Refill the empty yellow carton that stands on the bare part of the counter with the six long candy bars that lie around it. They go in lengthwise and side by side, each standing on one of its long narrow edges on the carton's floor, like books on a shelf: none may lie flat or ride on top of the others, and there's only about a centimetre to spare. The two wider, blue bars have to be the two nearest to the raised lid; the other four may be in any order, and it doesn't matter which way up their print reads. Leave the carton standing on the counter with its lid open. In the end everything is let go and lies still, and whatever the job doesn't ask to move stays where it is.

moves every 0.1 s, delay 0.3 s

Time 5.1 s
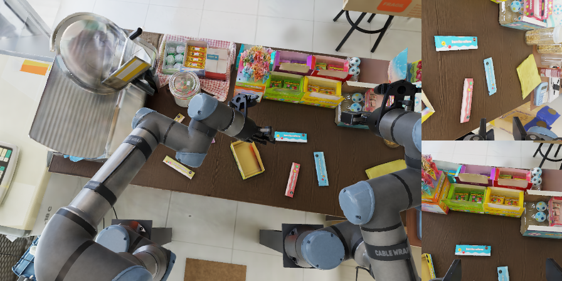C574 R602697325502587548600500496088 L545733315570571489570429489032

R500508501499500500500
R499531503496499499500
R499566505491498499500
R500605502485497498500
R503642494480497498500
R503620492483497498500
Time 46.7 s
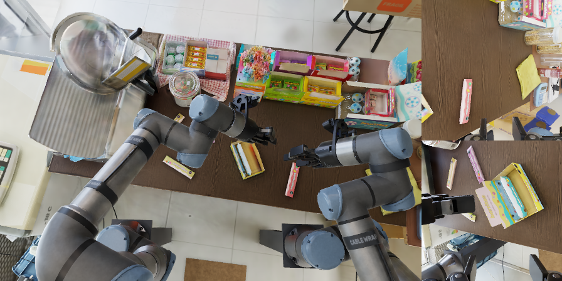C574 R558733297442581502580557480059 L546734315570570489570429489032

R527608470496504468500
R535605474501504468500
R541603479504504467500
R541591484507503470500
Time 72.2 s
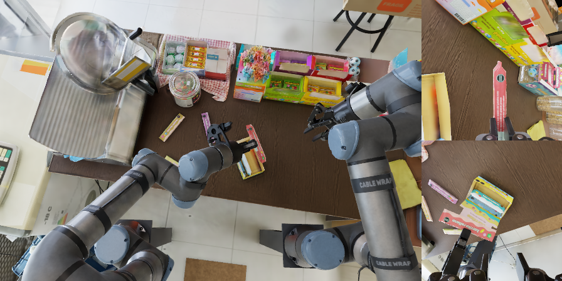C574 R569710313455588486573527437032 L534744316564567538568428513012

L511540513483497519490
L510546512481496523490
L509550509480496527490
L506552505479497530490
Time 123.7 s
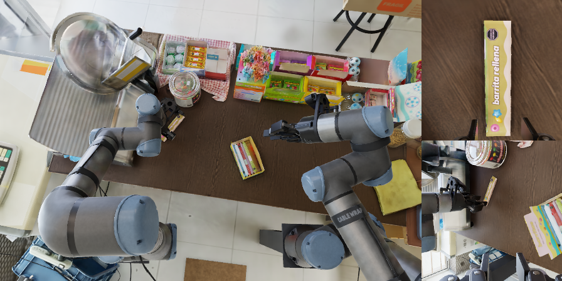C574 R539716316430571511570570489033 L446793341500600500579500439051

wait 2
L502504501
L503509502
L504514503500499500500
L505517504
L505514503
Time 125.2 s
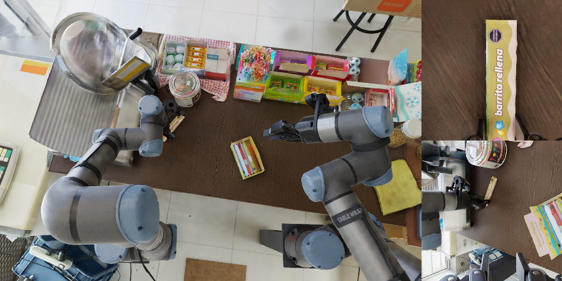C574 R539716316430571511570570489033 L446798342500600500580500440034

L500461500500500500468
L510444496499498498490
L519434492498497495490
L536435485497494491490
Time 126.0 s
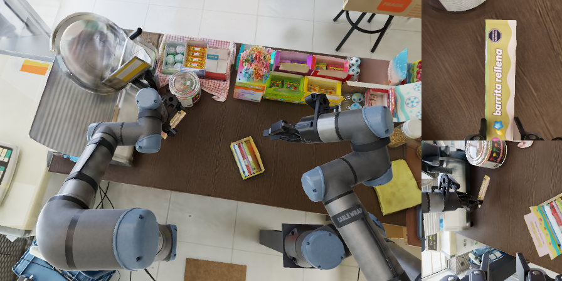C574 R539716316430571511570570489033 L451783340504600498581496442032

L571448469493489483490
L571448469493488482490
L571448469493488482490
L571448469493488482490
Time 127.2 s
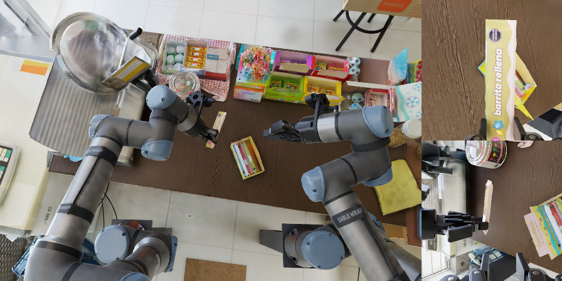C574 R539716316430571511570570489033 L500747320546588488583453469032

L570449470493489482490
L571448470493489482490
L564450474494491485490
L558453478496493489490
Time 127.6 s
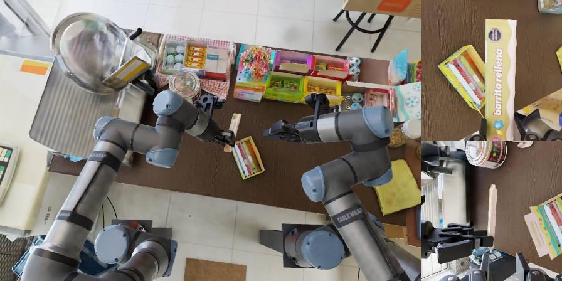C574 R539716316430571511570570489033 L514737314557581488578442478032

L546460485497496493490
L536466490499498496490
L524477494
L514485497
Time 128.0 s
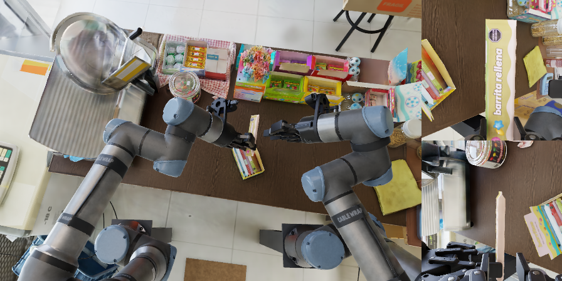C574 R539716316430571511570570489033 L530725307568573489572431488032

L508492498
L504496499
L502498500
hold
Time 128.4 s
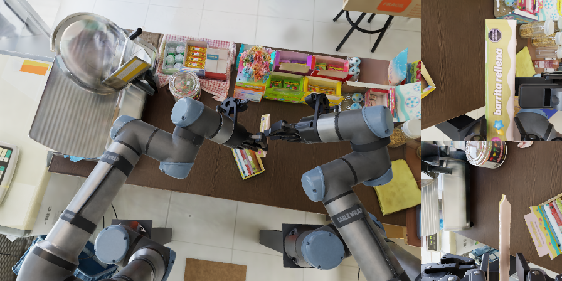C574 R539716316430571511570570489033 L536719305570571489570430489031

hold
hold
hold
hold
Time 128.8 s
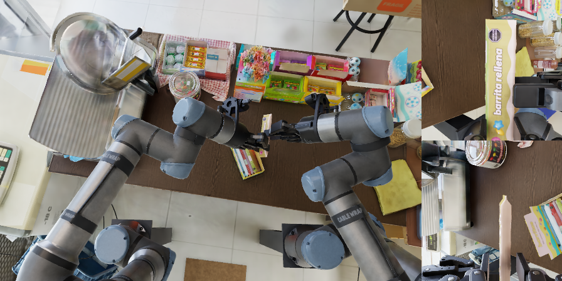C574 R539716316430571511570570489033 L537718305570571489570429489031

R501501500
R501502500
R502503500
R502503500
R501502500500500500468
R501501500500500500468
R500500500500500500468
hold
R500500500500500501479
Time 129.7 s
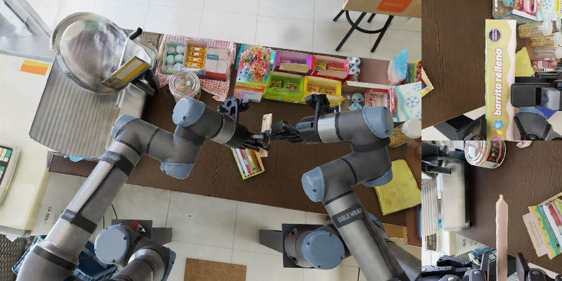C574 R540717315431571511570570489033 L537718305570571489570429489031

R500500500500500500491
R500500500500500500491
R500500500500500500491
hold
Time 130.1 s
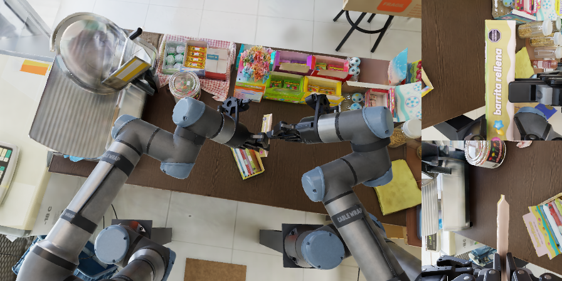C574 R540717315430571511570571489010 L537718305570571489570429489031

hold
L499500500499500500520
L499499500499500500520
L498499500499500500520
L498498500500500500520
L493491501500500500515
L488483502
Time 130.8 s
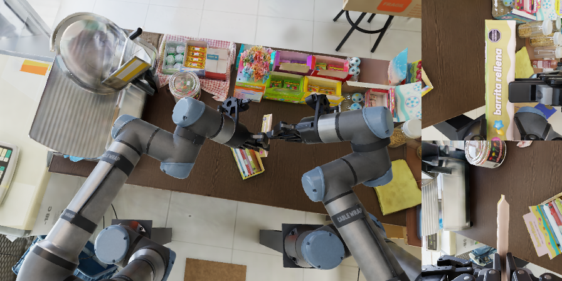C574 R540717315430571511570571489010 L537718305570571489570429489034

L478471503
L471461505
L463452506
L458446506
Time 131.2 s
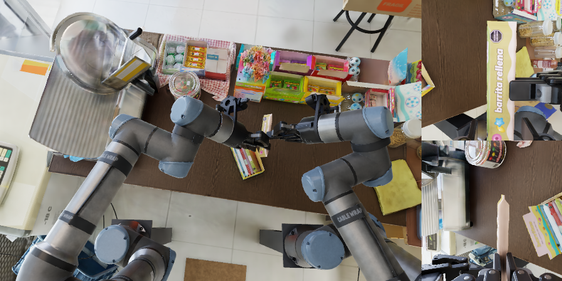C574 R540717315430571511570571489010 L535717306570571489570429489051

L455442506
L453440506
L464454504
L476468502
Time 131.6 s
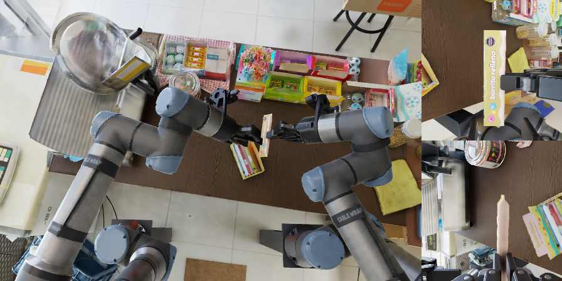C574 R540717315430571511570570489010 L527706307570571489570430490051

L487481500
L494490500
L497494500
L499497500
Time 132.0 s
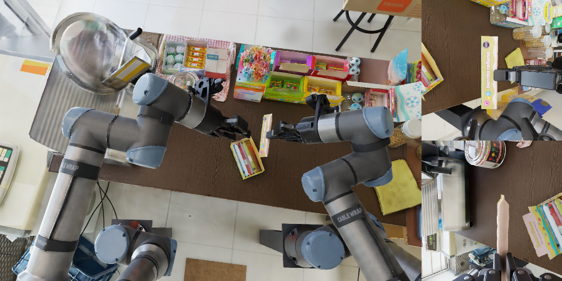C574 R540717315430571511570570489010 L518695309570571489570429490051

L500498500
hold
hold
hold
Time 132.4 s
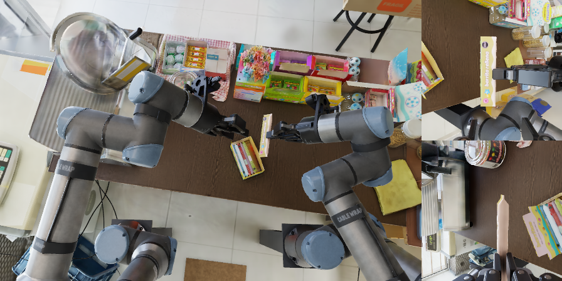C574 R540717315430571511570571489010 L517693309570571489570429489051

hold
R499508502499499498491
R495530505499496491491
R491562508498491482491
R488596509499485470491
R488625506500479460491
R491604503500482466491
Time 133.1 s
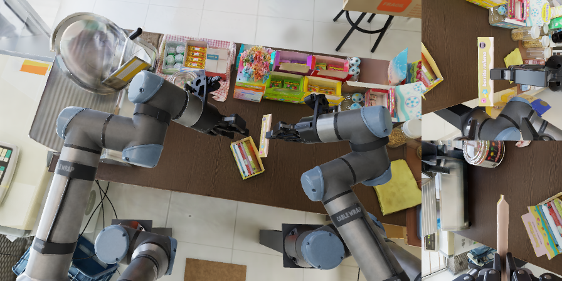C574 R539719316432573510572569490010 L517693309570571489570429489051

R495611500502478462491
R500609497504475460491
R504608496505471458491
R506597495506471460491
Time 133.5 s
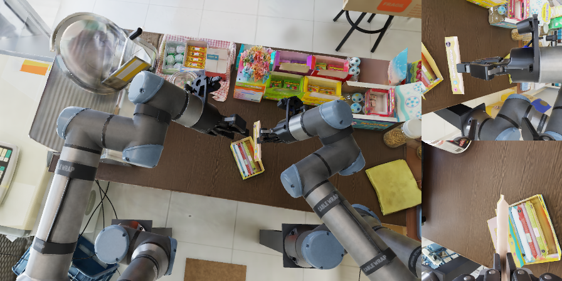C574 R536744318453588502588547500010 L517693309570571489570429489051

R507574496505476467491
R506549497504483477491
R505528498502490486491
R503515499501494493491
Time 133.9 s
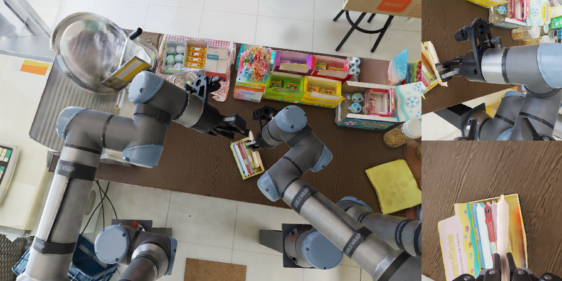C574 R536769317484599498596516522010 L517693309570571489570429489051

R502508499501497496491
R502504500
R501503500
R501502500
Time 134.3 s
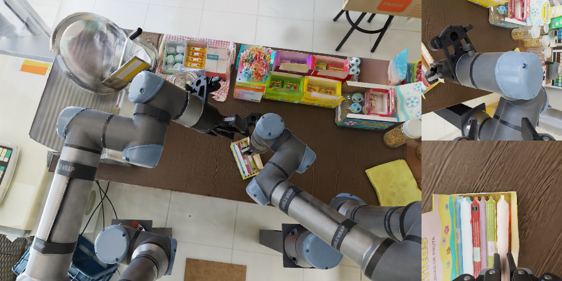C574 R537778317499600500595501532010 L517693309570571489570429489051

hold
hold
hold
hold
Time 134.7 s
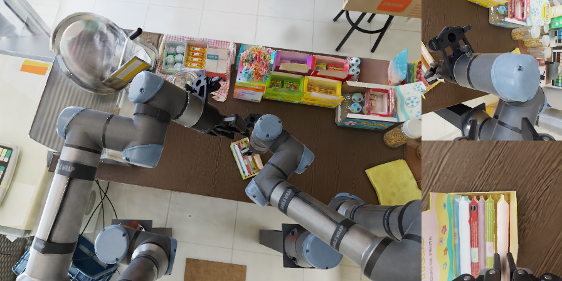C574 R537779317501600500594499534010 L517693309570571489570429489051

hold
R500505500
R500511500
R500517500
R500521500
R501521500
R500519500
R500516499
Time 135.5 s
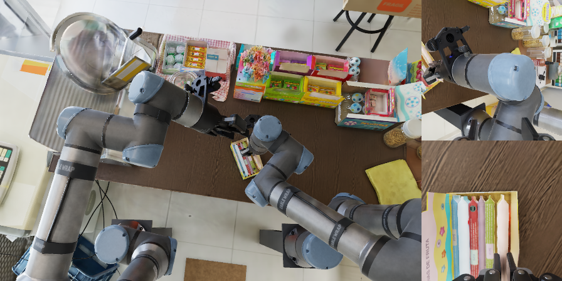C574 R537781317501600500594499534010 L517693309570571489570429489051

R499515499
R497515498
R497513498
R497511498
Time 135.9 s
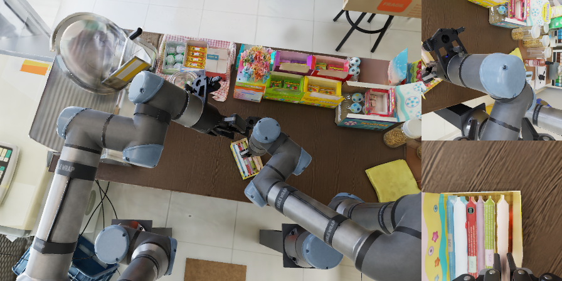C574 R537785317501600500594499534010 L517693309570571489570429489051

R498507499499500500514
R498504499499500500505
R499502500500500500505
R499501500500500500505
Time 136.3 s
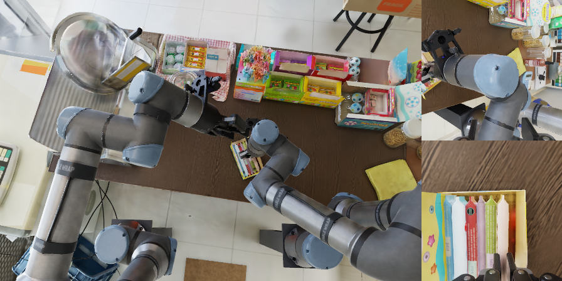C574 R537789316501600500594499534010 L517693309570571489570429489051

hold
hold
hold
hold
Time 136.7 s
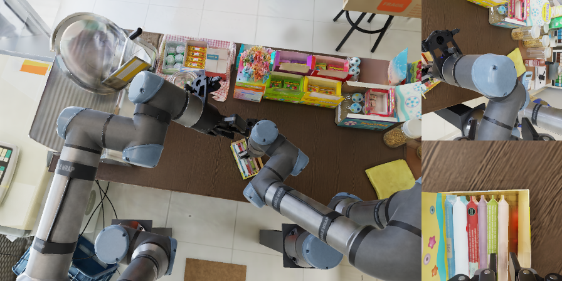C574 R536789316500600500594500534016 L517693309570571489570429489051

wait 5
R500493500
R500486500
R502465498500500500540
R503446497500500501540
R502434486500500501540
R501426476500500501540
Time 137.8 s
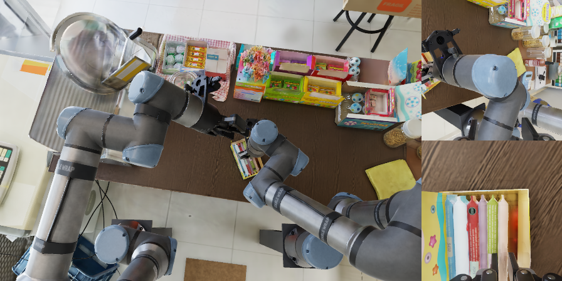C574 R537788316501600500594499534014 L517693309570571489570429489051

R499424466500500500540
R498423461500500500531
R498442468500500500518
R499460478500500500516
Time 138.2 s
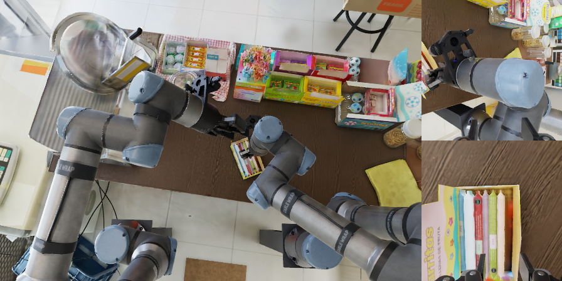C574 R537774313500600500594500534046 L517693309570571489570429489051

R500477487500500500509
R500488494
R500494497
R500497499
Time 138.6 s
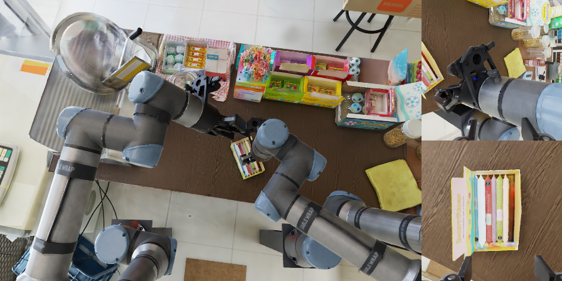C574 R536759305501600500594500534070 L517693309570571489570429489051

hold
hold
hold
hold
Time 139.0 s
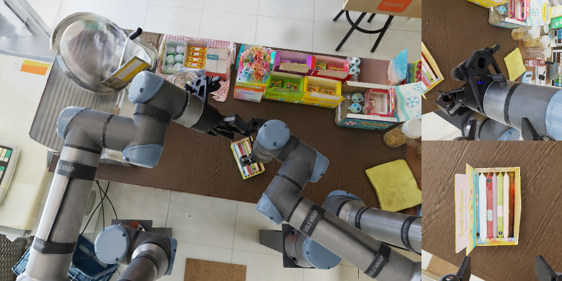C574 R537757304501600500594499534071 L517693309570571489570429489051

hold
hold
hold
hold
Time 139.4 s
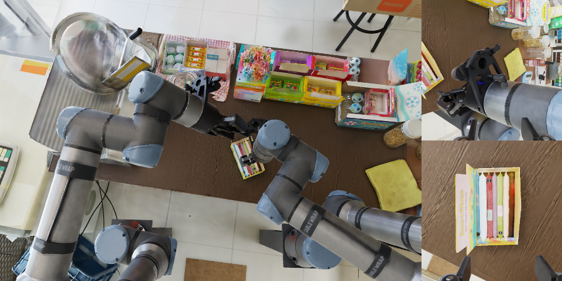C574 R536757304501600500594500534071 L517693309570571489570429489051

hold
hold
hold
hold
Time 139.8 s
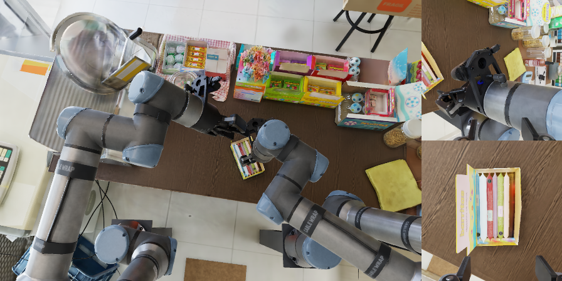C574 R536757304500600500594500534071 L517693309570571489570429489051

hold
hold
hold
hold
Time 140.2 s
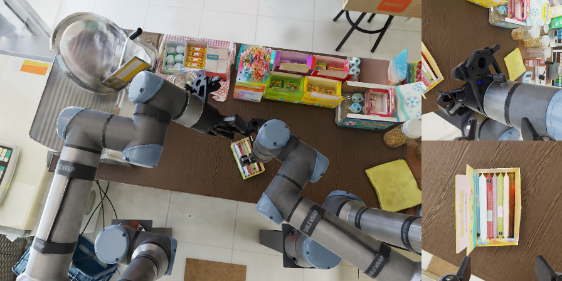C574 R536757305500600500594500534071 L517693309570571489570429489051

done
